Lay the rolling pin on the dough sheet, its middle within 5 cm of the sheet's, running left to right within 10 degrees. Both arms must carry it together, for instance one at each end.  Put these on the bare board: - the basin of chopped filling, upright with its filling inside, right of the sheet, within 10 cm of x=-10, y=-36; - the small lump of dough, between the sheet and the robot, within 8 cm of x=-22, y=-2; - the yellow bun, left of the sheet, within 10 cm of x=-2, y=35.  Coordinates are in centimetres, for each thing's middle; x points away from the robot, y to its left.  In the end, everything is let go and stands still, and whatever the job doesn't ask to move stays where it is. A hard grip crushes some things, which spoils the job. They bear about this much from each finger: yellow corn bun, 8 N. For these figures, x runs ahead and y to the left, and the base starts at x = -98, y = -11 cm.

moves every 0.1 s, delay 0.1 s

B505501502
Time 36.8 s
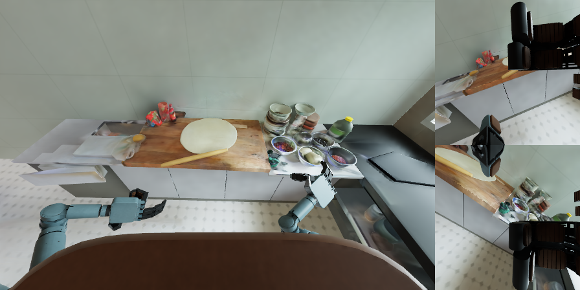C545 R607657356472569567404488473145e602627259 L407674331468543584594508532147e390631248 E500545

L498502499 B510503501
L498502499 B514504500
B517505500
B518505500
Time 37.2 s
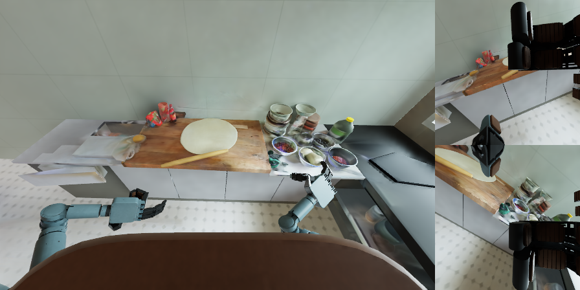C545 R606657357472569567404488473145e602627259 L407674332468543584594508532147e390631249 E500545

B518506500
B518506500
B518506500
B519506500
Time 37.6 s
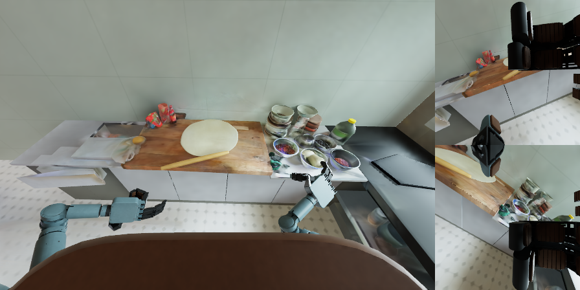C545 R610656355472569567404488473145e605625257 L411673330468543584594508532147e393629247 E500545

B519506500
B519506500
B518506500
B518506500
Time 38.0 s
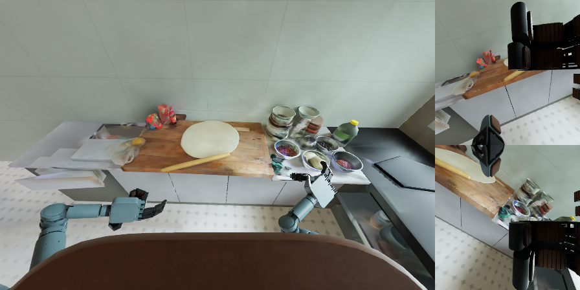C545 R605656352473569567404488474145e600625254 L406673328468543585595508531147e388629246 E500545

B518505500
B518505500
B518505500
B518506500
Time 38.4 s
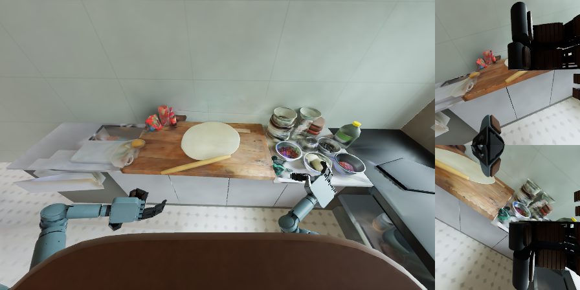C545 R607656349473569567404488474145e602625252 L408673326468543585595508531147e390629243 E500545

B518506500
B518506500
B518506500
B519506500
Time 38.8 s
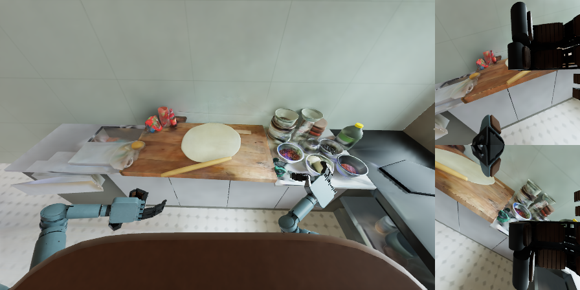C545 R608656351474569568404488475145e601625254 L408673330469543585595508530147e389629247 E500545

B519506500
B519506500
B518506500
B518506500
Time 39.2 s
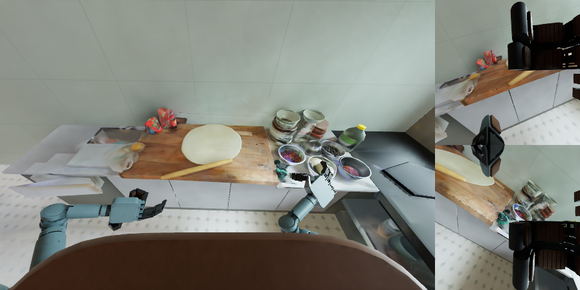C545 R608655354473569567404488474145e602624256 L408672330468543585595508531147e391628247 E500545

B518506500
B518506500
B518506500
B518505500
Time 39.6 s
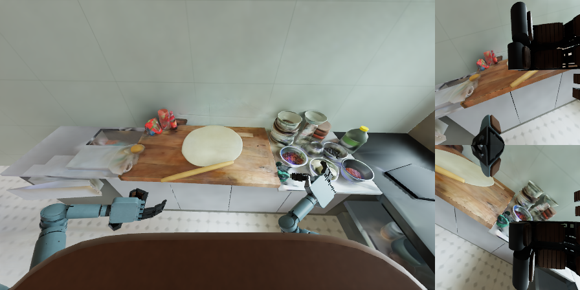C545 R608651348474569568404488475145e602621251 L408668327469543585595508530147e390625244 E500545

B518505500
B518505500
B518506500
B519506500
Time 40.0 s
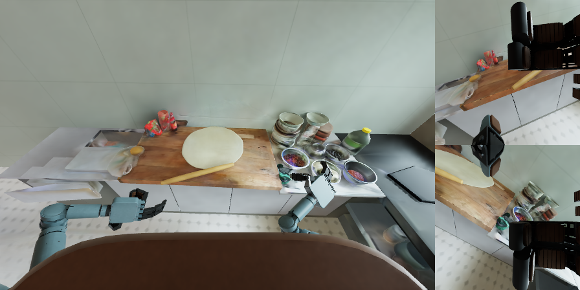C545 R606658352473569567404488473145e601627255 L407675328468543585594508532147e390631245 E500545

B519506500
B519506500
B518506500
B518506500
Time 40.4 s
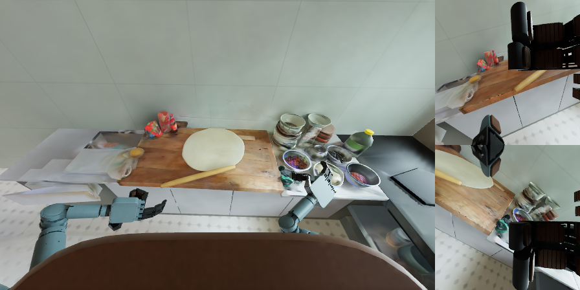C545 R610657358472569567405488472145e606626260 L411674331467543584594508533147e395630247 E500545

B518506500
B518506500
B518506500
B518506500
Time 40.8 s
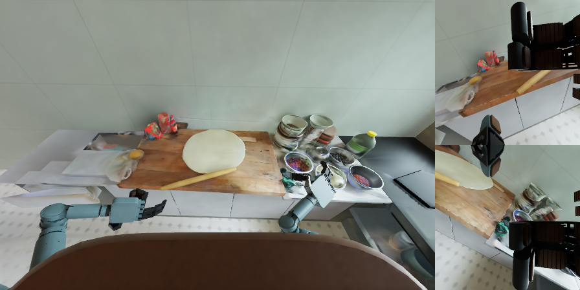C545 R608652352473569567404488473145e603622255 L408669328468543585595508532147e391626245 E500545

B518506500
B518506500
B518506500
B518505500
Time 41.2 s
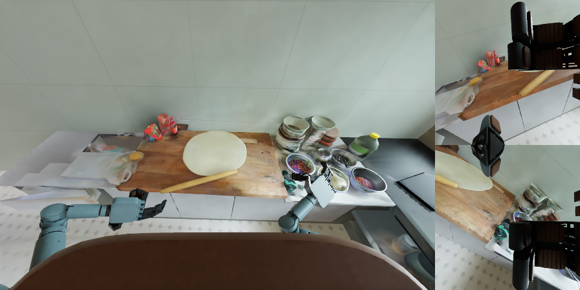C545 R608655353473569567404488473145e603624255 L409672328468543585594508532147e392628245 E500545

B519505500
B519505500
B519506500
B518506500
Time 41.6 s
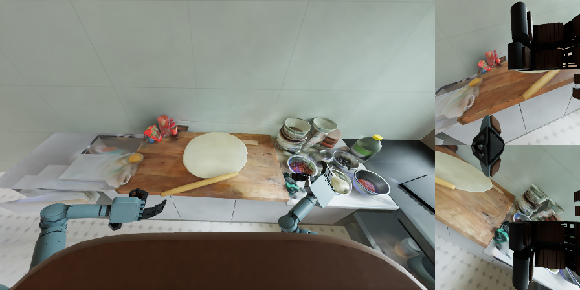C545 R606651353473569567404488474145e600621255 L406668329468543585595508531147e388625246 E500545

B518506500
B518506500
B518506500
B518506500
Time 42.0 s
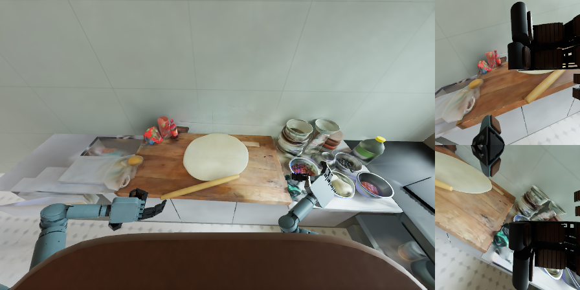C544 R604655352473569567404488473145e599624254 L404672327468543585594508532147e387628244 E500545

B518506500
B518506500
B518506500
B518506500
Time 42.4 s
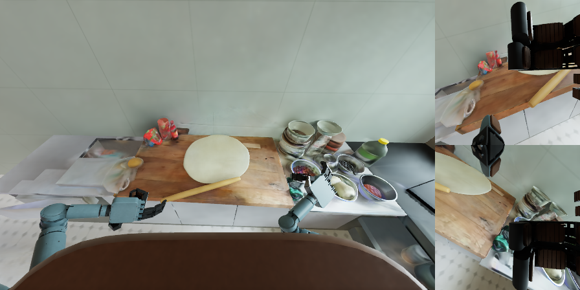C545 R609655355472569567405488473145e605624258 L410672329467543584594508532147e393629246 E500545

B518506500
B519506500
B519505500
B519505500
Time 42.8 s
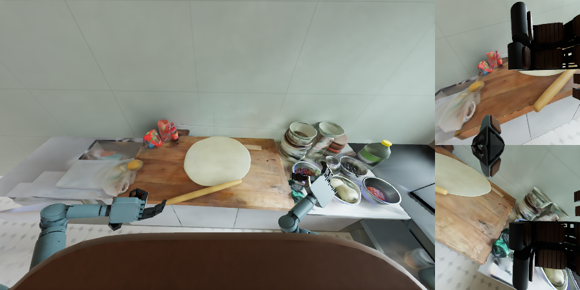C545 R605656352473569567404488473145e600625254 L405673328468543585595508531147e388629245 E500545

B518506500
B518506500
B518506500
B518506500
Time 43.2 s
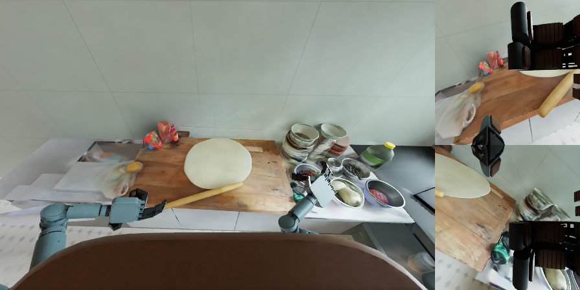C545 R609655352473569568404488474145e602624255 L409672330469543585595508531147e391628247 E500545

B518506500
B518506500
B518506500
B518506500
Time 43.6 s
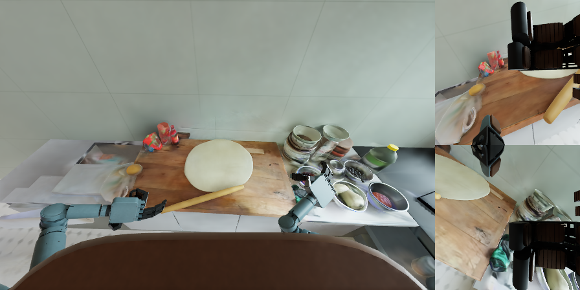C545 R607655352473569567404488474145e601624254 L407672329468543585595508531147e390629246 E500545

B518505500
B519505500
B519505500
B519506500
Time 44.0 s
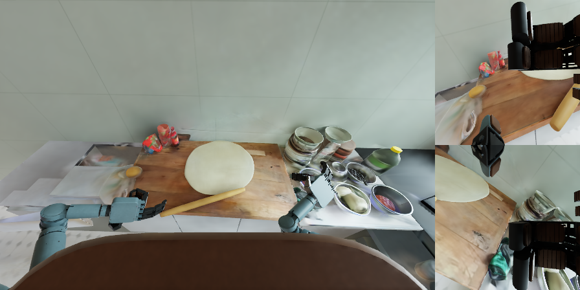C545 R605655351473569568404488475145e598624253 L405672329469543585595508530147e387628246 E500545

B518506500
B518506500
B518506500
B518506500
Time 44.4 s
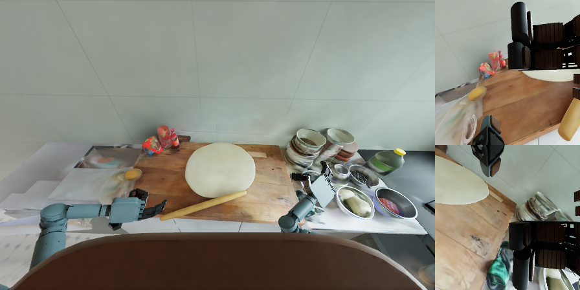C544 R605653356473569567404488473145e600623258 L406670332468543585595508532147e388627249 E500545

B518506500
B513505500
B509503500
hold
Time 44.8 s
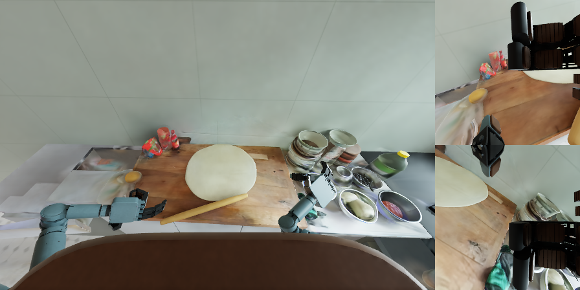C544 R609654354474569568404488475145e602623256 L409671333469543585595508530147e390627250 E500545

hold
hold
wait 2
L503499501501499499500e502500499
L513498505502497494500e508502496
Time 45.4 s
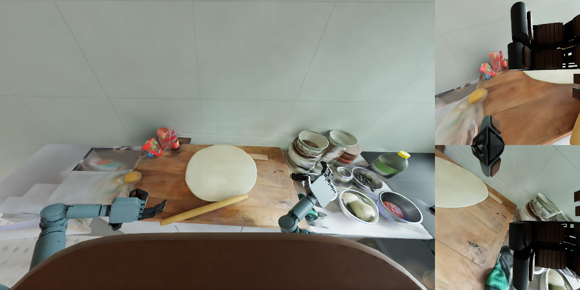C544 R609654354474569568404488475145e602623256 L409671332469542585595508531147e391627249 E500545

L525495509504493489500e516503493
L534492512506489484500e525504488
L538490514506485480500e532503485
L537490515504481477500e537501484
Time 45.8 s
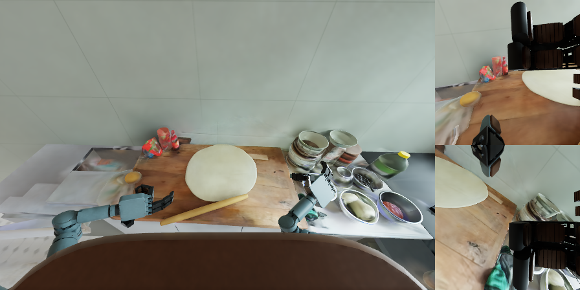C544 R609654354474569568404488475145e602623256 L420667337465542584589488543147e399628245 E500545

L533491514501477475500e541499482
L526495512498473473500e544495481
L520503507494471472500e545492482
L516514500489471472500e546488483
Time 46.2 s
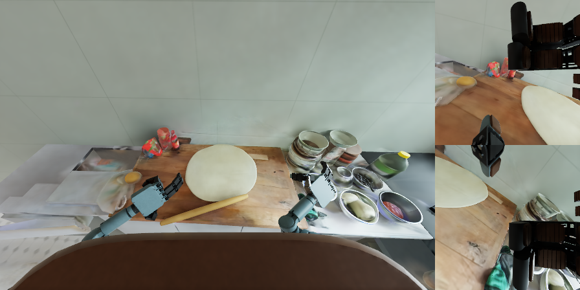C544 R609654354474569568404488475145e602623256 L432664344455557568556458572146e417627238 E500545

L514523493486471473500e544485485
L514531486482472475500e541482486
L521535479480476475500e538480489
L525535475481479477500e533480493
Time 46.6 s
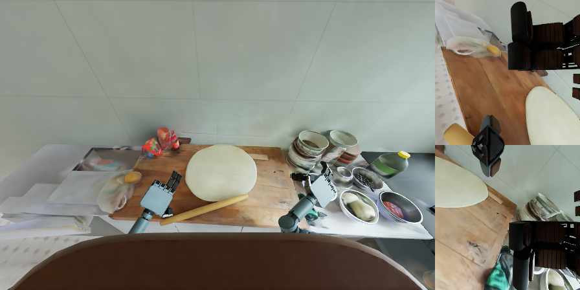C544 R609654354474569568404488475145e602623256 L438675340462587531503467594146e435620231 E500545

L528533473482483481500e528481494
L528527475484487483500e523484496
L523518480488491487500e516488498
L515509489493496493500e509493499
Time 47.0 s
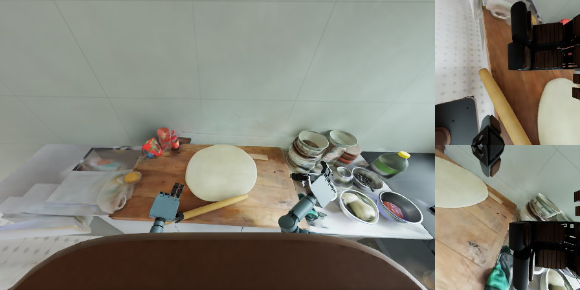C544 R609654354474569568404488475145e602623256 L448688329484599500474496597146e446613229 E500545

L506503496497499498500e503497500
hold
hold
hold
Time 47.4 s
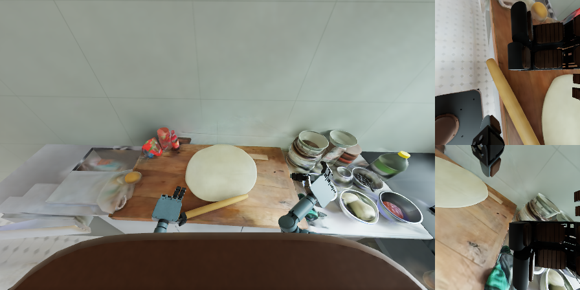C544 R609654354474569568404488475145e602623256 L451690327488599495472502596146e448612228 E500545

hold
R497500502500499500500e500500500
R489498507500495499500e499500501
R479496513500491497500e498500501
R469495517500487496500e495500503
R458495520500483495500e495499503
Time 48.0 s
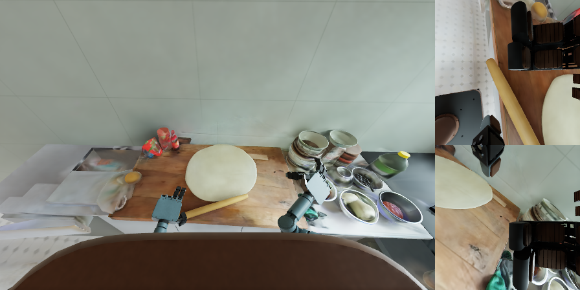C544 R602653358469570564407491465144e601623256 L451690327488599495472502596146e448612228 E500545

R449496520500480493500e493499504
R442499518498478490500e492499505
R435503515497476488500e492499505
R432508510496475487500e491498505
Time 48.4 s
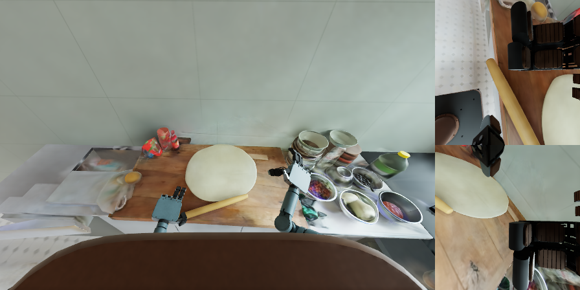C544 R578652366459576551423501437144e599622258 L451690327488599495472502596146e448612228 E500545

R431514502495474485500e492498505
R433521495494474484500e492498505
R437527490493475481500e490498505
R443532484493476480500e490498505
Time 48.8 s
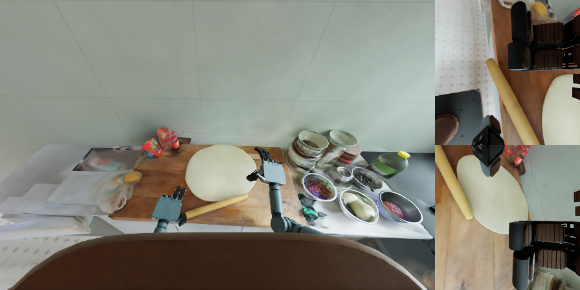C544 R548660366464589527455509411144e595622260 L451690327488599495472502596146e448612228 E500545

R453535480493478480500e491498505
R463538478493481480500e491498504
R471537477493483481500e492498504
R479536477494484482500e493498504
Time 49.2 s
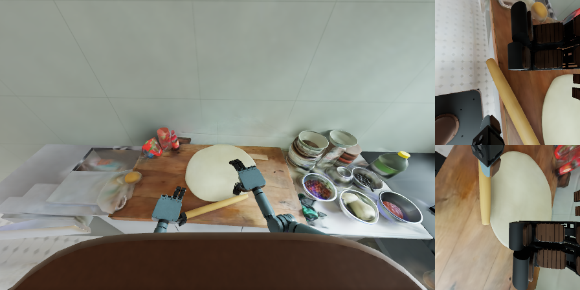C544 R528676357488599508489507401144e591621262 L451690327488599495472502596146e448612228 E500545

R487531480495487484500e494498503
R493525484496490487500e495499502
R496518488497493491500e496499502
R498510494499496494500e498499501
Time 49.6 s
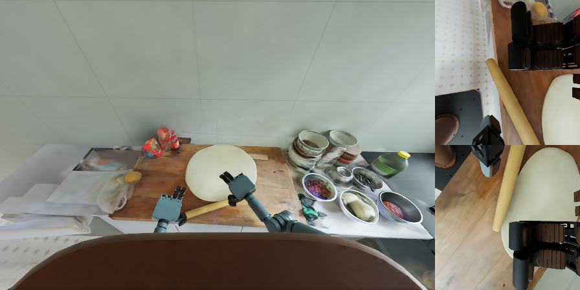C544 R523689349510599501509500400144e589620263 L451690327488599495472502596146e448612228 E500545

R499504498e499500501
hold
hold
hold
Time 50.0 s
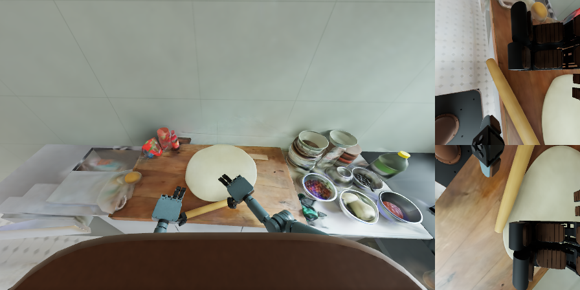C544 R522691348514599500511498401144e588620264 L451690327488599495472502596146e448612228 E500545

hold
R500505501500500500472 L501506500500500500470
R500511502499500500472 L501512500501500500470
R501511501 L501512499
R500510502500499500469 L500510500500499499470
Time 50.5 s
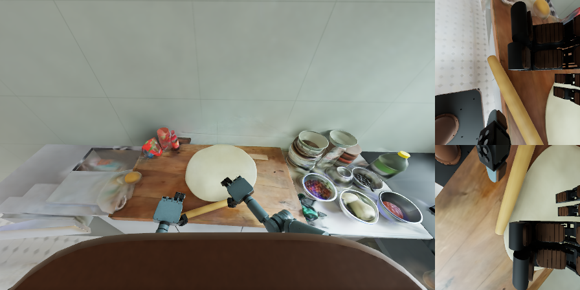C544 R522694348513599499511497401113e585618266 L452694326488599495472502596113e447613230 E500545

R500512502500499500468 L500512500500499499469
R502514502 L501514501
R500509501 L501509500
R500509500500500500484 L500510500500500500485
